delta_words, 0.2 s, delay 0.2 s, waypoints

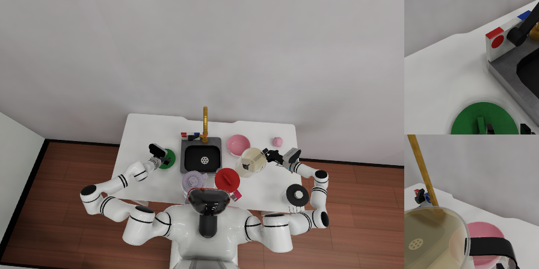R 362 1170 423, -57 56 60, 77 10 63, 11. L -222 1222 411, 20 84 50, 84 12 -54, 40. Camera 1345, 0 91 42, 100 0 0

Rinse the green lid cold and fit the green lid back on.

R down 6 near 4 tipnear 1 open 19 L left 48 down 24 near 26 tipnear 4 ccw 10 tipright 5 open 1
